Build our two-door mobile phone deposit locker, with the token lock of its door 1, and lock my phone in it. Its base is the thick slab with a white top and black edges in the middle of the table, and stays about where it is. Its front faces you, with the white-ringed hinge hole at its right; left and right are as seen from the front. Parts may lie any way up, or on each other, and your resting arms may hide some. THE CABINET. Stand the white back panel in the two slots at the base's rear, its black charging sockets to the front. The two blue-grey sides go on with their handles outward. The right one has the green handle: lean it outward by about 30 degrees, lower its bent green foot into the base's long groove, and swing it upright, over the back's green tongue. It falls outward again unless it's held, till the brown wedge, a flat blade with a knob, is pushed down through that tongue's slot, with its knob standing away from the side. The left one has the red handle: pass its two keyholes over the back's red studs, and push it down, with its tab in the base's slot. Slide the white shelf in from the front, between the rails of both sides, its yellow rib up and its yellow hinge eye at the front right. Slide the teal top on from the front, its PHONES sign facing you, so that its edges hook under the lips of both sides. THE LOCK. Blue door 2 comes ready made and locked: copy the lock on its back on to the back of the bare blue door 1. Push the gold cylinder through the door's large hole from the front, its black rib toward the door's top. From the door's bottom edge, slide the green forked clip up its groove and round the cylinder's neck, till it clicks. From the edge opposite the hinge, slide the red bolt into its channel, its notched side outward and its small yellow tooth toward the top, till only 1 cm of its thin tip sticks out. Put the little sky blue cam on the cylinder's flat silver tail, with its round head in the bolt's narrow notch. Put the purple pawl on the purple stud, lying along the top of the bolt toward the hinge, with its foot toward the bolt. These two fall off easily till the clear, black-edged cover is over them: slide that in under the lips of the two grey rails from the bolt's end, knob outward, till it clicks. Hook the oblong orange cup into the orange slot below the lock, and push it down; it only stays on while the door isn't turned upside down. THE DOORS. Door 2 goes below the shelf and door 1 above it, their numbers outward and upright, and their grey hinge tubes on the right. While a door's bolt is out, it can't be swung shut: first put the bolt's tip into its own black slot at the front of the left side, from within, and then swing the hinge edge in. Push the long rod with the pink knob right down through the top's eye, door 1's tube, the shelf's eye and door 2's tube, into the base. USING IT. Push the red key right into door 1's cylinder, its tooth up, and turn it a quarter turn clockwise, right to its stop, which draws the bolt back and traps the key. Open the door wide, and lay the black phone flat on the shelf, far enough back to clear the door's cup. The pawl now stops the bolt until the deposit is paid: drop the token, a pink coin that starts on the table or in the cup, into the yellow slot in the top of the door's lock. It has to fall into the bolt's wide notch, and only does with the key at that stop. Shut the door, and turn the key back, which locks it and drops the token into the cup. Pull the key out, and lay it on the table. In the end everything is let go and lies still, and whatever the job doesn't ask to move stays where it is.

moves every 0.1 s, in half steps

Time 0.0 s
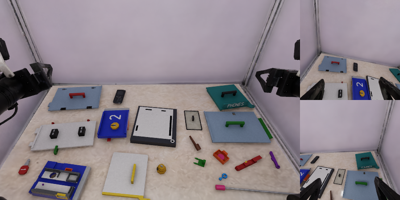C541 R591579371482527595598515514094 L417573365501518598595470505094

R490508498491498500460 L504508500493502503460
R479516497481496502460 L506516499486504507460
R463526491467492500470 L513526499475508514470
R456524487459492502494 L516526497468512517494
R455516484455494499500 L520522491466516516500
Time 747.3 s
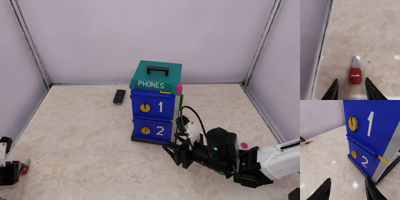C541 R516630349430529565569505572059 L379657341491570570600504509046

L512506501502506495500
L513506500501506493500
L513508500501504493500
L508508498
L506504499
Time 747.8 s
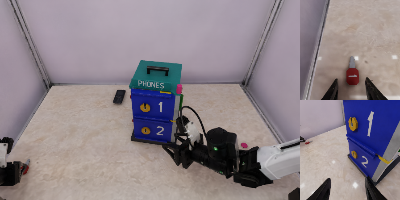C541 R516630349430529565569505572059 L380657342494570571600501507046

hold
hold
hold
L500510504500502500500
L501518506
L503522507
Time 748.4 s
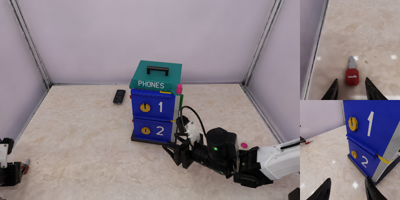C541 R516630349430529565569505572059 L381659342495571571600500507046

L503522507
L498514510502502504500
L496512511
L497510508
L499512507
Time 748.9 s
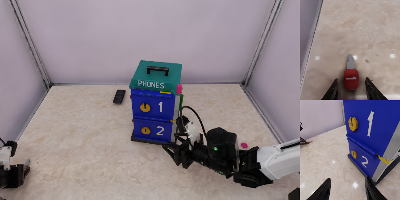C541 R516630349430529565569505572059 L381663342497571570600499505046

L498512505
L495510504
L495506504
L495502504
L496500502
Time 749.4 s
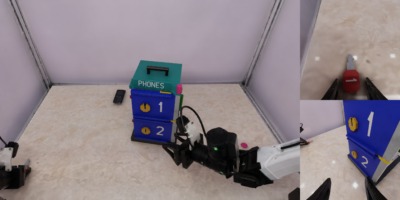C541 R516630349430529565569505572059 L381665343497571571600500505046

hold
hold
hold
hold
L497500499499498503460
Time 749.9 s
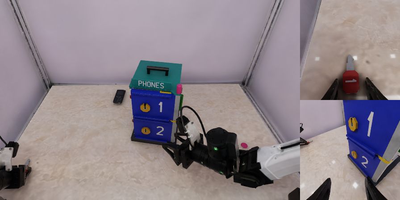C541 R516630349430529565569505572059 L381665343497571571600500505039

L497500499499500503460
L497500499501500502469
L499502498500500500473
L500502500500500500473
L500500500500500500473
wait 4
L500476500
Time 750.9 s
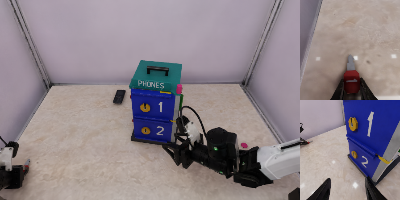C541 R516630349430529565569505572059 L381665343496570571600500505027

L500450500
L510430526502500495490
L520414552506498489490
L546440565504498476490
L560468562502494466490
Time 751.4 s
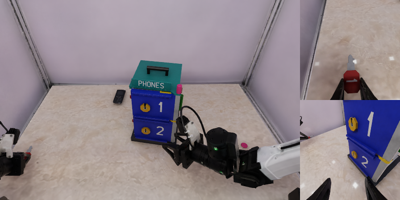C541 R516630349430529565569505572059 L386654350501567574600497501027

L559480561503490463490
L533476551506486475490
L533464555511486477490
L541458558515488475490
L564456565517494470490
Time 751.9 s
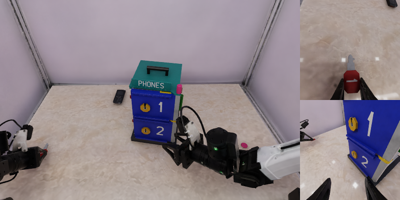C541 R516630349430529565569505572059 L398656356513569571598479502027

L545460554514494478490
L548458550512492474490
L554456550513492472490
L573454552513496467490
L586458546510498464490
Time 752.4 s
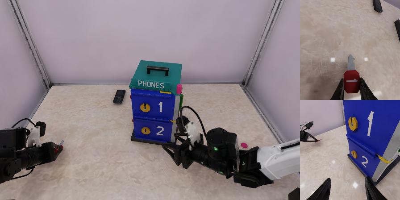C541 R516630349430529565569505572059 L412657360525567570593463501027

L584456542509496463490
L584452542509496463490
L585450540508496461490
L589448538508496461490
L589446534508496461490
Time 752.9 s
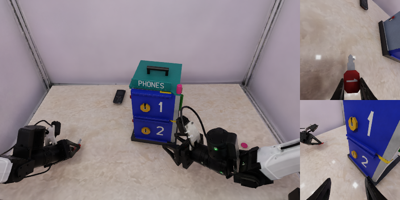C541 R516630349430529565569505572059 L429656361540563567584445501027

L591442530507496459490
L591438530506496457490
L589436529506496457490
L592432526506498457490
L592430521506498455490
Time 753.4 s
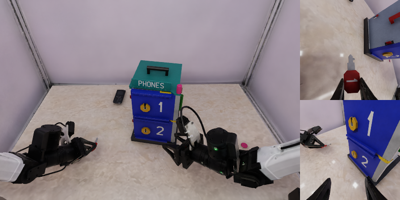C541 R516630349430529565569505572059 L446653360554555563571429501027

L589428520506498457490
L590422517507498455490
L590418517507498453490
L585418516507498455490
L592406512508500450490
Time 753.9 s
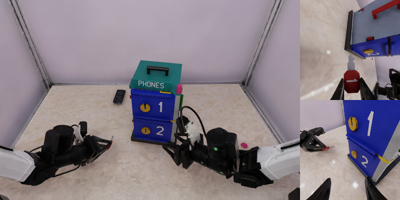C541 R516630349430529565569505572059 L461648358567545560554416502027

L599396509508502446490
L604384504507502439490
L603376503507502435490
L595370500506502433490
L588364499508502432490
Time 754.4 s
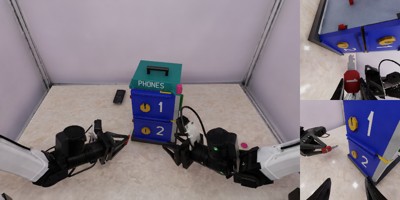C541 R516630349430529565569505572059 L480636355579525555528404502027

L573368505508502437490
L563374512508502441490
L540400523507498455490
L524424528507498468490
L515444526508496479490
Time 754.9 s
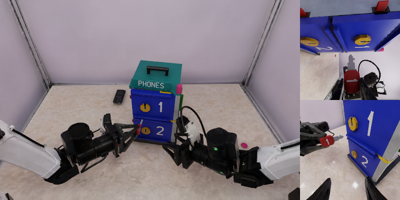C541 R516630349430529565569505572059 L489624356584506554505400502027

L511454528508498485490
L509458529507498488490
L508460532508498489490
L505460529508498489490
L507462519507500490490
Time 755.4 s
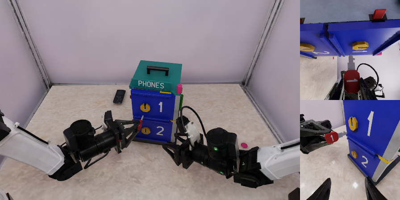C541 R516630349430529565569505572059 L490623360583504556503400502027

L506466513507500490490
L507466510507500492490
L507466510507500492490
L507466510507500492490
L506468508507500492490
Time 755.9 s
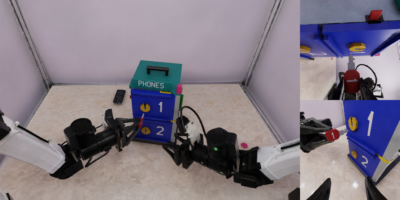C541 R516630349430529565569505572059 L490621360583501556501400501027

L503478505506500495490
L499488503
L498496501
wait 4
L502500504
L503500505
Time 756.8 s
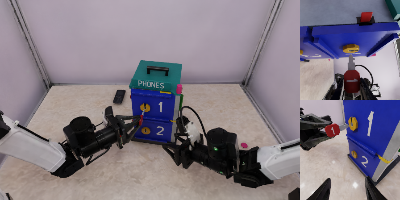C541 R516630349430529565569505572059 L491619361583498556499400499027

L506500508
L507502510
L505506506
L502506504
L501506502
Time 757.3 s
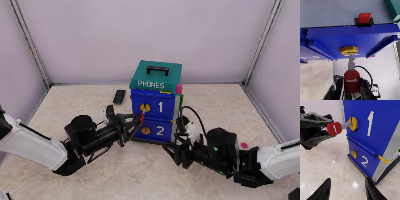C541 R516630349430529565569505572059 L491618362583498556499400498027

L499506503
L501506502
L501506502
L501506502
L500506500
L500504500
L500504500
L500504500
L500504500
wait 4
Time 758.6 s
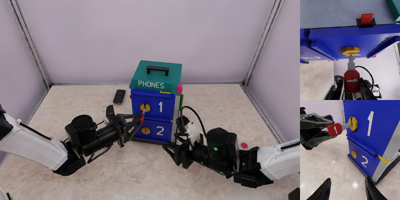C541 R516630349430529565569505572059 L491619363583499556499400498027

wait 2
L499500503
L497502504
L498502505
L499502507
L501500506
L503498505
L502496504
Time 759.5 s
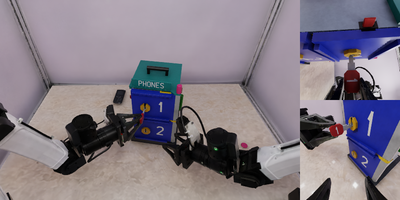C541 R516630349430529565569505572059 L491619364583499556500400499027

L502498504
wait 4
L499498503
L500496504
L499496507
L500496509
L501496506
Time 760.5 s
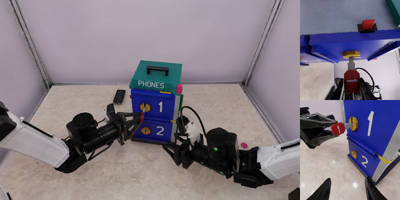C541 R516630349430529565569505572059 L491619365583498556499400498027

hold
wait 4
L501500502
L500500504
L501502506
L500502509
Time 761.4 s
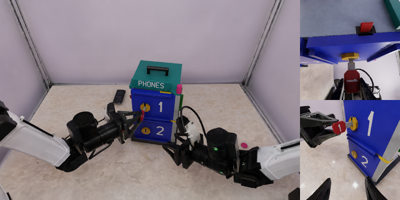C541 R516630349430529565569505572059 L492618366583498556499400498027

L502504508
L502502508
L502504508
L502504508
L501504506
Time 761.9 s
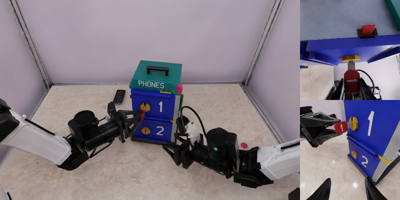C541 R516630349430529565569505572059 L492618367583498556499400498027

L500502504
L500502504
L500502504
L500502504
hold
hold
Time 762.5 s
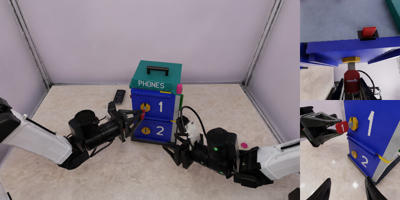C541 R516630349430529565569505572059 L492619368583498556499400498027

hold
L500502500500500509490
L500500500501500517490
L501500497504500527490
L501500497504500538490
L501502497507500543490
L501502497509500547490
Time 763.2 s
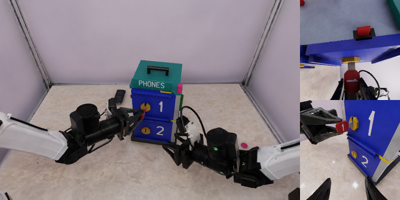C541 R516630349430529565569505572059 L492618368583510555514401496027

L501502497510500549490
L502502495510500550490
L502502495510500550490
L498502496512498550490
L500502496512498550490
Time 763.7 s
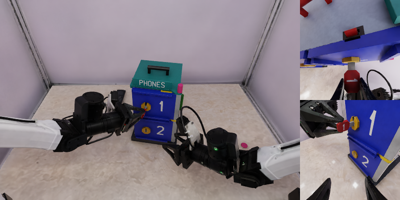C541 R516630349430529565569505572059 L492617368579528555538408492027

L499502494514498549490
L497502495512498550490
L497502493514498549490
L497502493512500550490
L497502493514500549490
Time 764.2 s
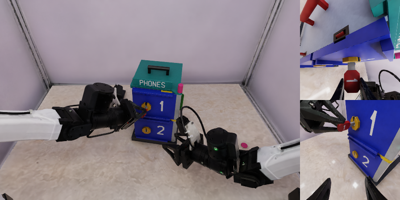C541 R516630349430529565569505572059 L492617368569545557561422488027

L497502493514500549490
L499500494514500549490
L499500494514500549490
L499500494514500549490
L499500494514500549490
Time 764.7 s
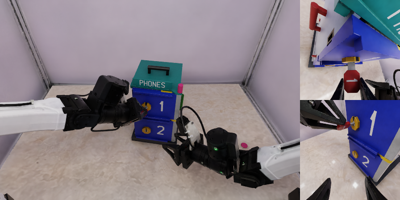C541 R516630349430529565569505572059 L492616368555559559579441485027

L499500494514502549490
L497500495514502549490
L497500495514502549490
L499500494514502549490
L499500494514502549490
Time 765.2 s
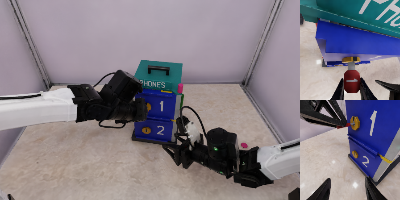C541 R516630349430529565569505572059 L492615368538569562592465482027

L499500494513502547490
L499500494513502547490
L499500494513502547490
L499500494513502547490
L499500494513502547490
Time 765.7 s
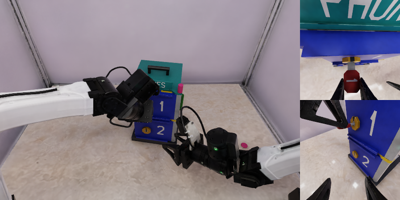C541 R516630349430529565569505572059 L492615368520573565598490481027

L499500494513504547490
L499500494512504541490
L499500494510504535490
L499500494509504524490
L499500494508504516490
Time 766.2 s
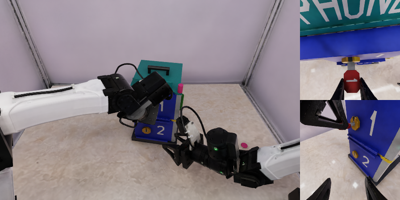C541 R516630349430529565569505572059 L492615368507574567598509480027

L499498494507504510490
L501500493506502508490
L501500493506502508490
L499498494505502506490
L499498494503502505490
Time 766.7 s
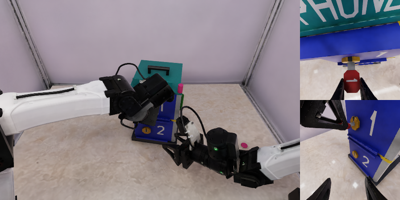C541 R516630349430529565569505572059 L492615368505572569597513480027

L500498496
L500500496
hold
hold
hold
hold
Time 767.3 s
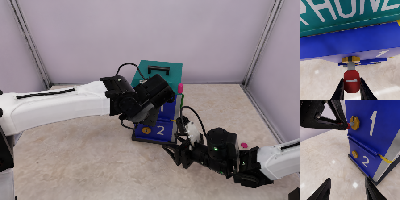C541 R516630349430529565569505572059 L492614368504572569597514479027

R511506506501502493486
R524510509501504484486
R544520515503506470490 L500500496500498504490
R562530519504508456500 L502500495502496510490
R575542524503510446500 L503500492501492511490
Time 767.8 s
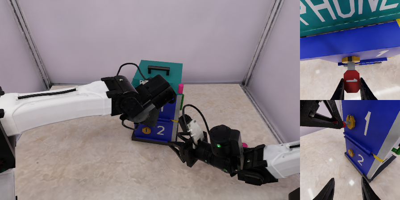C541 R521630351433533567570498571045 L493614368503572570597516480027

R581552526502510437500 L503500488501488511490
R585556526499508432500 L499502485499484507490
R585550526499508432500 L498504481499480503490
R583538527497504433500 L495506480497480499490
R581530526496502435500 L495506480498480496490
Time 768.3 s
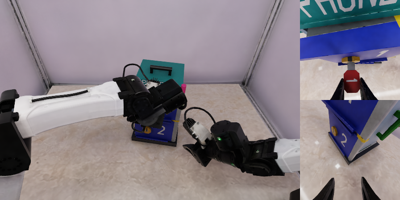C541 R535638355451554568568475569045 L495614365495571570598518488027

R583528525494502436500 L496506482497480495490
R585530522490500436500 L498504481499480494490
R587528521488498437500 L500504482498478492490
R587524521485496439500 L500502482498478492490
R586524519480494439500 L502502481498478492490
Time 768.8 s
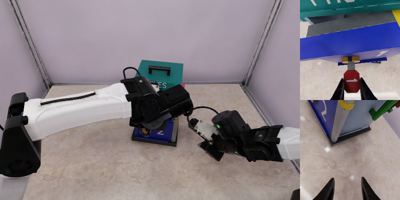C541 R550642360472570566559458569045 L495614362490572569599516498027

R584526514476492439500 L504502480500478491490
R584530509470488441500 L505502482500478491490
R585532507467488443500 L506500484500480491490
R586528504461486445500 L504500489500484491490
R583526503458484449500 L501500493501490493490
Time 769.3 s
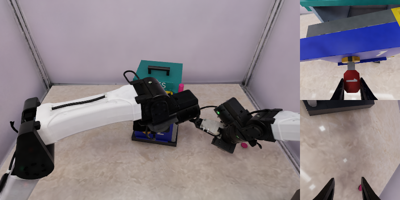C541 R564646365494584554544453577045 L496614359485572567599513508027

R580524502454482453500 L501500497501492493490
R581524499452482454500 L502498499502494495490
R582522497447480458500 L502498499502496495490
R582520497445480462500 L500498500502496495490
R582518497443480467500
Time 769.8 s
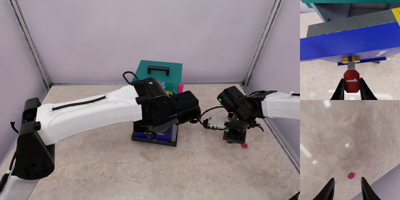C541 R579649370512594533530465589045 L496615358485573567599512509027

R576518493445480473500
R559514485452480478500
R549512482457482483500
R542508480461484487500
R537506485464486488500
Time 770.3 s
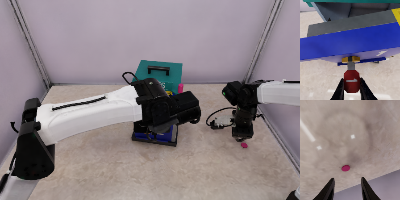C541 R589651373520597516521480596045 L496615358485573567599511510027

R534506484467490491500
R529506482470490492500
R525504482472492493500
R525504482472492493500
R524502484473492495500
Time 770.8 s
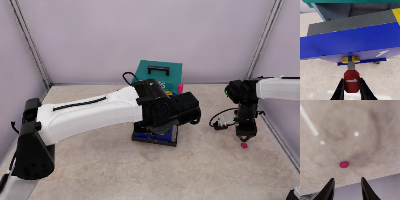C541 R593652374523597507517488598045 L496615358484572568599512511027

R524502484475494494500
R517502481478494495500
R512500479480496496500
R508500479483496497500
R507500481483498497500
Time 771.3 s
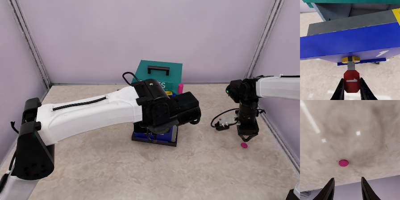C541 R595653374524597504515492599045 L496615358485572568599511511027

R507500481483498497500
R507500481485498496500
R507500481486498498500
R507498481488498499500
R505498487493500499500
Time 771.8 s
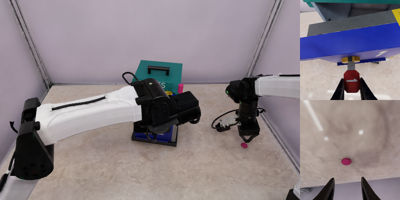C541 R595652372525597499514497599045 L496615358485572568599511510027

R501500493
hold
hold
hold
hold
L501500502500500500522
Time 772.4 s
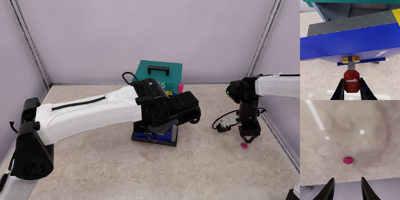C541 R596652371525597498514499599045 L496615358485572568599511510027

L500500500500500500522
L500498500500500500520
hold
L496502500
L496502500
L496502500
L496502500
L496502500
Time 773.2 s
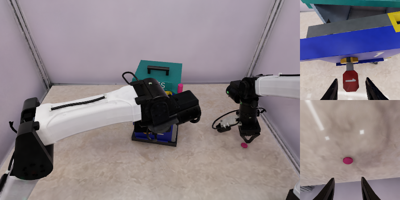C541 R596652372525597498514498599045 L496614358486572568599509510048

L497502499
hold
hold
hold
hold
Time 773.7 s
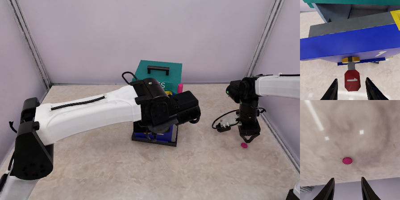C541 R596652372525597498514498599045 L496614358485572568599511510048

hold
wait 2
L501504502
L501504502
L504490485
L506474471
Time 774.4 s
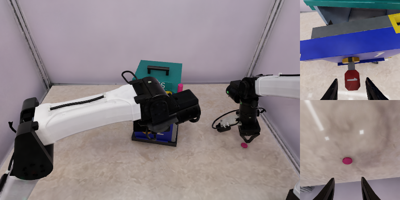C541 R596652372525597498514498599045 L496612358486572568599509510048

L497458461499502498500
L488456455497506499500
L452478474494508501500
L425478495491510495500
L403472510490512489500
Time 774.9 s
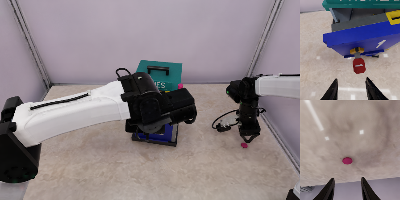C541 R596652372525597498514498599045 L490607352489575566599510505048

L411474526493512481500
L419494536493514481500
L432520534491518486500
L465528523493516490500
L472532524492518488500
